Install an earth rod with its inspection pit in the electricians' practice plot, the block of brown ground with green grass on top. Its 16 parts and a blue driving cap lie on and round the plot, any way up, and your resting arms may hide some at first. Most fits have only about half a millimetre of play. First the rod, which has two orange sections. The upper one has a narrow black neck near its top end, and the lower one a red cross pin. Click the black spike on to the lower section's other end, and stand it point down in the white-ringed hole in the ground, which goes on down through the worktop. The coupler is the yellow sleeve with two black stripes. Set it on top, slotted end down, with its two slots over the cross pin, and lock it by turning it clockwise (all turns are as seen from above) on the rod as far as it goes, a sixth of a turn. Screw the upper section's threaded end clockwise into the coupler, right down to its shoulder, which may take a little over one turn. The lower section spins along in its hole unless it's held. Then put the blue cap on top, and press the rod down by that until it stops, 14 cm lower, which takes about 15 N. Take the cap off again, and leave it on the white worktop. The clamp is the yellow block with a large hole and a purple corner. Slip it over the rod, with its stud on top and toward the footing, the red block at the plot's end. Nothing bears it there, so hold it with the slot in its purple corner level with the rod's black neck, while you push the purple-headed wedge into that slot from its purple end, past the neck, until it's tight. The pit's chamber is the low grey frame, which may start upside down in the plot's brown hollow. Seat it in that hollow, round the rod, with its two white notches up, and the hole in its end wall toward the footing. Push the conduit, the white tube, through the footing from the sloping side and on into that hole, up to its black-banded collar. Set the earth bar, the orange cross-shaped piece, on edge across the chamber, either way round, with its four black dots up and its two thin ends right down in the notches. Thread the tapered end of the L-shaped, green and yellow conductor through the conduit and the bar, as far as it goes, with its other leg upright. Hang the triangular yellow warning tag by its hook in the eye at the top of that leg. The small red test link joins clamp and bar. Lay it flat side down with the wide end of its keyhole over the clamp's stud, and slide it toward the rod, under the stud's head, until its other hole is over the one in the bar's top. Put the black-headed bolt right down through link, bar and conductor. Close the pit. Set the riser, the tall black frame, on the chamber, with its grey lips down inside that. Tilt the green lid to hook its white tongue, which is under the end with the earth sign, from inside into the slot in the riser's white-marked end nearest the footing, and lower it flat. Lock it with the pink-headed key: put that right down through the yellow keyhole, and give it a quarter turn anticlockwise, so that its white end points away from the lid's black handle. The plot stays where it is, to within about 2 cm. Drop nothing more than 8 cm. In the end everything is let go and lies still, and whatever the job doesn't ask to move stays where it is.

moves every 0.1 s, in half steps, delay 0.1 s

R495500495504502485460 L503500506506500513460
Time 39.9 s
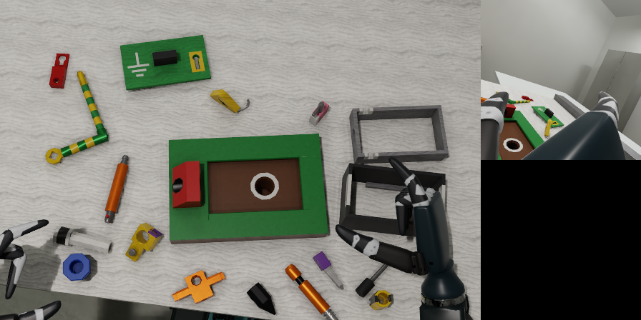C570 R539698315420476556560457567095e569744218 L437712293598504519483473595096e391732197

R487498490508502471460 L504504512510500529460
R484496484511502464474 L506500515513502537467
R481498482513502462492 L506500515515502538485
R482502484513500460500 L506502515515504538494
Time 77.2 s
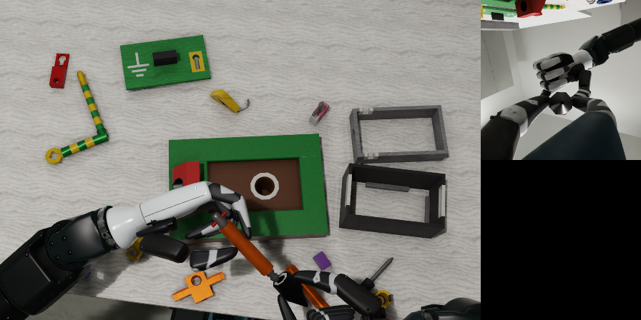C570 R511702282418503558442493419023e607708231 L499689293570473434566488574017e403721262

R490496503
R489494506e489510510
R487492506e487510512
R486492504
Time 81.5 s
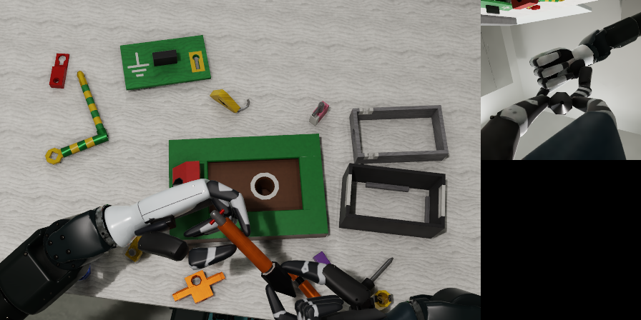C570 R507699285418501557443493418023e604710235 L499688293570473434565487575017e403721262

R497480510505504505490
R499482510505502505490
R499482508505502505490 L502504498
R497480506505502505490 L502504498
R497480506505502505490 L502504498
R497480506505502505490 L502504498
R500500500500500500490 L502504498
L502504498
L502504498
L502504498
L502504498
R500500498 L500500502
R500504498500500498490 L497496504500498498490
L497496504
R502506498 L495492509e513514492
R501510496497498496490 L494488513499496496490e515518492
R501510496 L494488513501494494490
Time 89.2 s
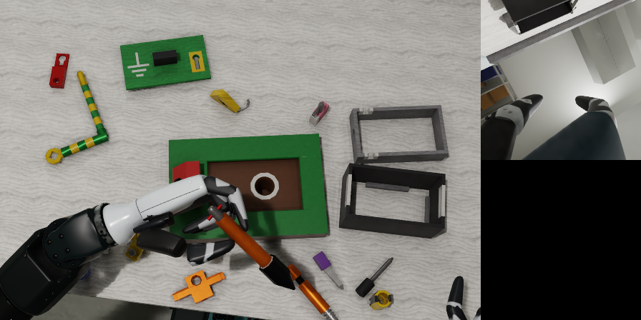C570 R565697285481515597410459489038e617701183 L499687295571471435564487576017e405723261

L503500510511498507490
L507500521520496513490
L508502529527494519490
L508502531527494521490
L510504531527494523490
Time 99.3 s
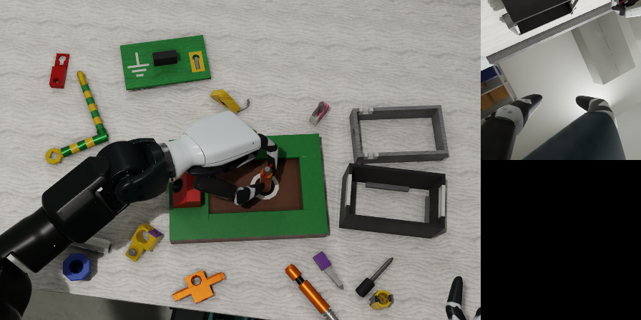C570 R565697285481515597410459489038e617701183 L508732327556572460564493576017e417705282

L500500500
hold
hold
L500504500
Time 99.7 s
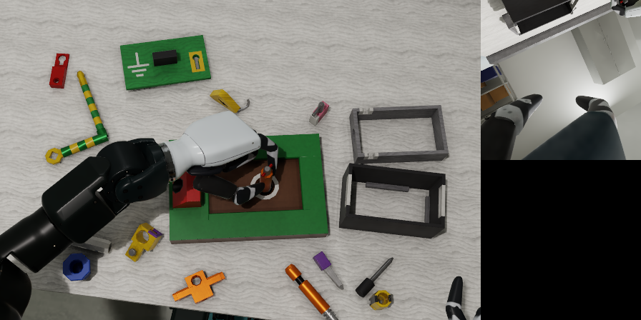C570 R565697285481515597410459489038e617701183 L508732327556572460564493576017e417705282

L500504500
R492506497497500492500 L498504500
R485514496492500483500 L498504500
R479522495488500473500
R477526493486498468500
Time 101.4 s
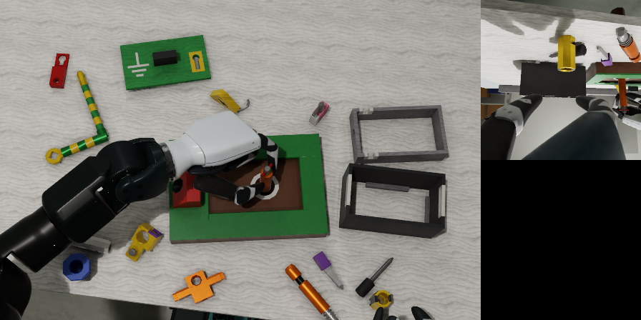C570 R549729278497551586400503494039e619699199 L508732328556572460564493576017e417705282

R497504510
R499510508e504488518
R499516508e505484520
R505514509
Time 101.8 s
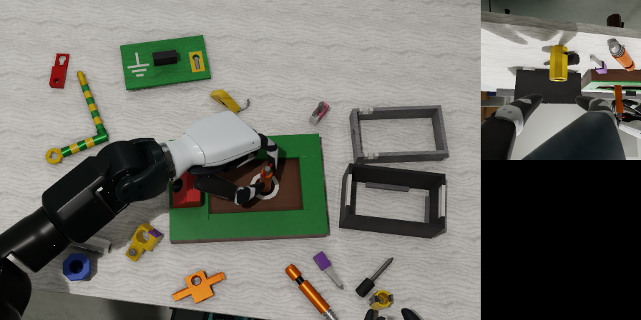C570 R547732278497552586400503494039e619699202 L508732328556572460564493576017e417705282

R508508513
R505512509
R503516508e504484518
R501516506e505480522
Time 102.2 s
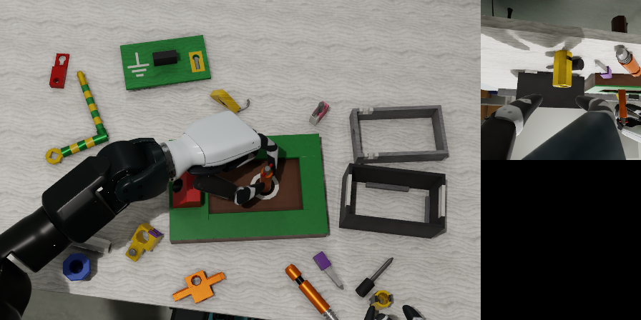C570 R548735279498551586400504495039e619698204 L508732328556572460564493576017e417705282

R505504509
R510492513
R507494509
R507498505
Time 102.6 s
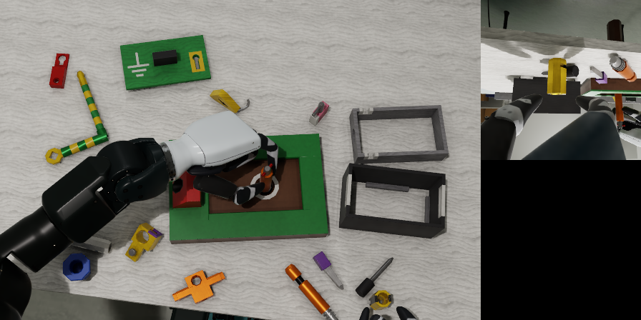C570 R547736279497551586400504494039e620697206 L508732328556572460564493576017e417705282

R507500505
R507498505
R504498503
hold
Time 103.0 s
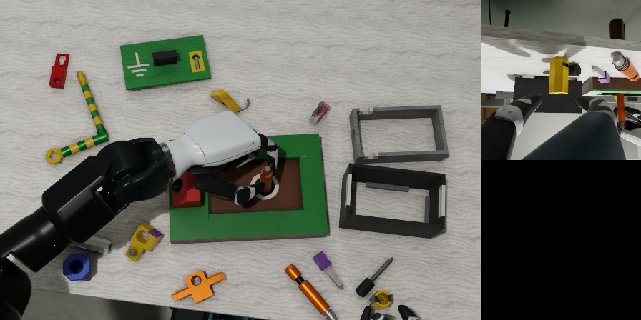C570 R547736280498551586400504495039e620697206 L508732328556572460564493576017e417705282

hold
hold
R501510504500498500500
R501520506
R499528506500496500500
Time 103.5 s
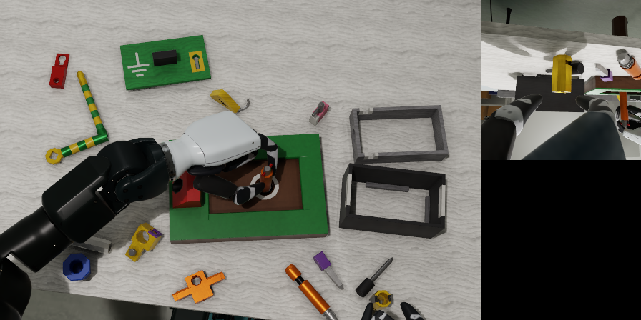C570 R549736281499550587400505496039e620697206 L508732328556572460564493576017e417705282

R495526505
R494524503e498500514
R492516501e500496516
R497510506
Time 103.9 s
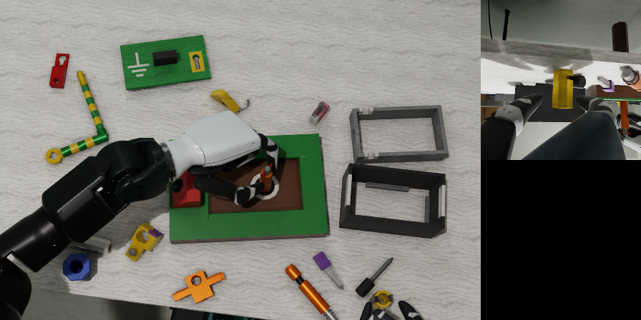C570 R548741281497551586400505494039e619698207 L508732328556572460564493576017e417705282

R500506512
R497510506
R495508505
R494508503
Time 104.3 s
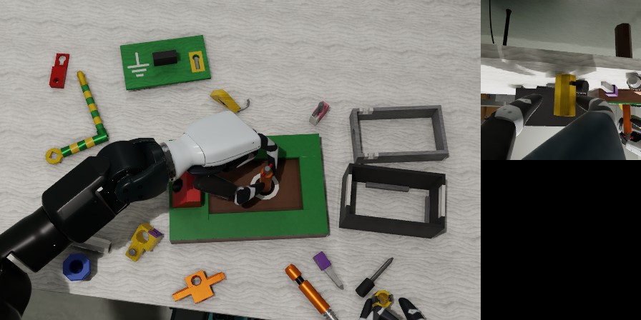C570 R549743283498550587400506495039e619698208 L508732328556572460564493576017e417705282

R494506501
R492504497e501496510
R494502497e501494508
hold
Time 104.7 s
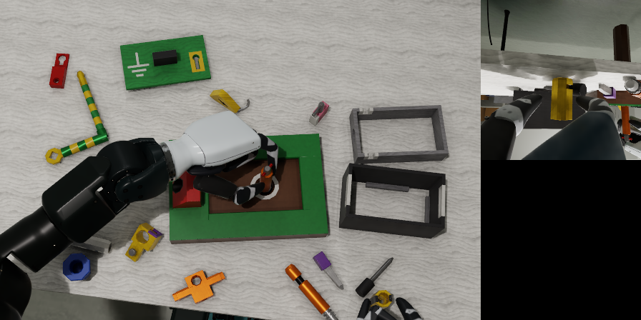C570 R548744283497550586400505494039e619698209 L508732328556572460564493576017e417705282

hold
hold
hold
hold
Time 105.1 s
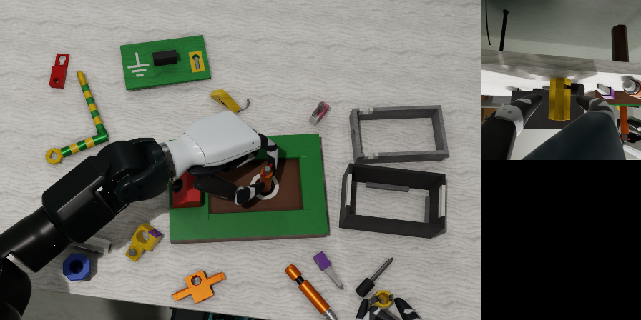C570 R548744283497550586400505493039e619698210 L508732328556572460564493576017e417705282

R498502500500498500460
R498502500500500500460
R500500500500500500483
R498500498500500500483
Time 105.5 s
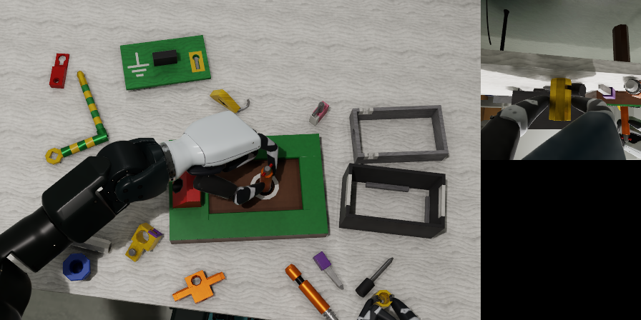C570 R548744283497550586400505494023e619698210 L508732328556572460564493576017e417705282

R500500498500500500483
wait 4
R500484500
R500468500
R495454505502496502490
R496448513506494499490
R483444524508486501490
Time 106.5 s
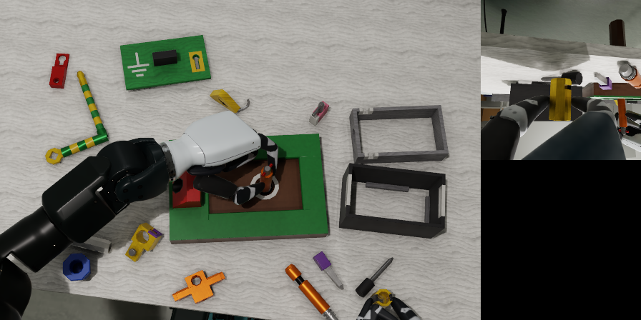C570 R547739284496550586400504493023e620695211 L508732328556572460564493576017e417705282

R470440532508476503490
R464436547510472503490e499466553
R463434557512470502490e494466561
R455428567514468502490
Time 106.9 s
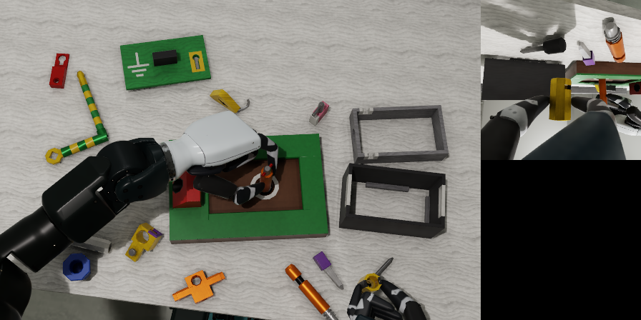C570 R541729288480547586403502476023e620691217 L508732328556572460564493576017e417705282

R451430569513468504490
R443434568511466505490
R441436571508464503490
R441442569506468501490
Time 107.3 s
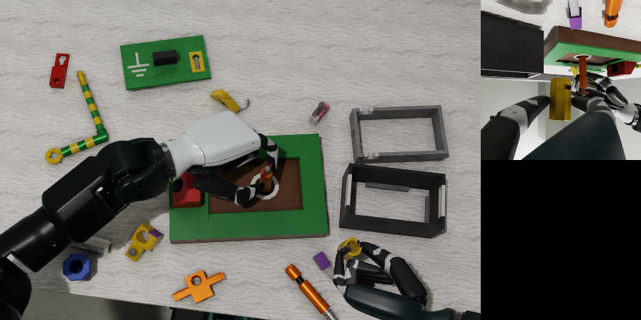C570 R532720299459543581411501455023e617687230 L508732328556572460564493576017e417705282

R442446566504470501490
R450458549504476501490
R450462551502478500490e458472574
R446466550499474496490e448466580
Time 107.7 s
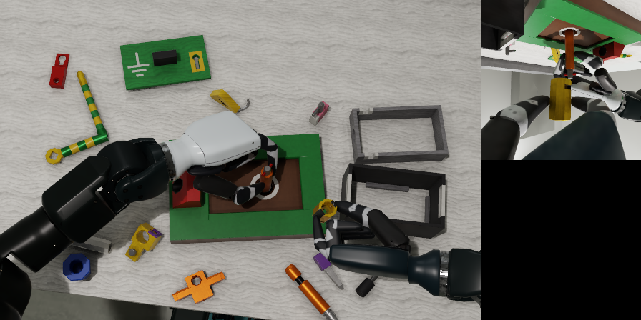C570 R524712309445542572421501439023e610685244 L508732328556572460564493576017e417705282

R450462549502478498490
R444460552504478497490
R442474552499474494490
R446478548499478494490
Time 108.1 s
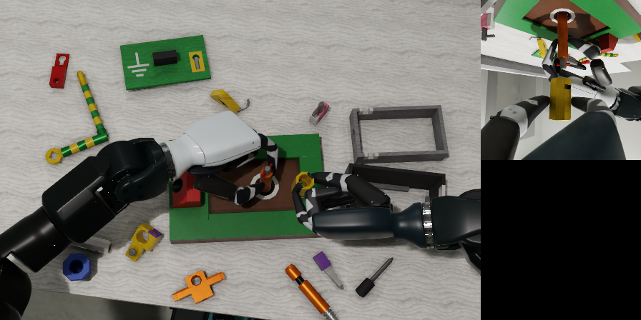C570 R517709318436545562431502428023e601680256 L508732328556572460564493576017e417705282

R449486541499484494490e435466559
R456494532499486494490e442468548
R464496529501488494490
R470492520502490498490
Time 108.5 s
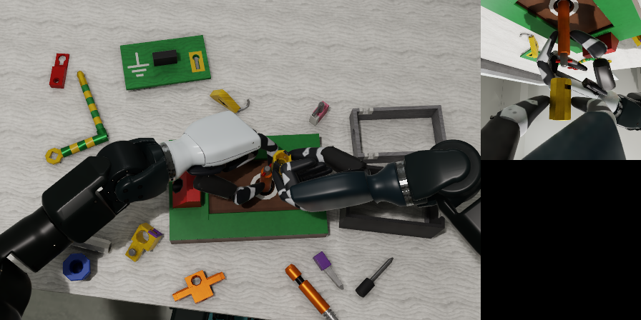C570 R510709325433550554439503421023e590676267 L508732328556572460564493576017e417705282

R479502509
R490512501
R496516499e496494503
R498516498e498492502
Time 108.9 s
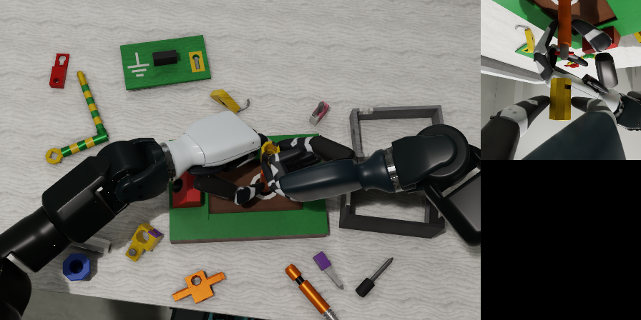C570 R507709327431550552442504419023e586676270 L508732328556572459564493576017e417705282

R500516502
R499508506
R497508504
R496506503
